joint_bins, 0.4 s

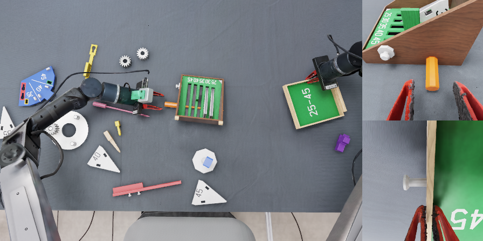R joints 25 137 -127 11 -75 84, 516 -427 58, -6 23 -97, -97 -25 0, 5. L joints -12 148 -106 -48 46 93, 453 84 50, -11 -86 -49, -99 13 0, 39. Camera 279 0 995, 11 1 -99, -2 -100 -1

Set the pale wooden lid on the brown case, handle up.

135 123 138 128 122 134 0 128 128 128 128 128 128 102
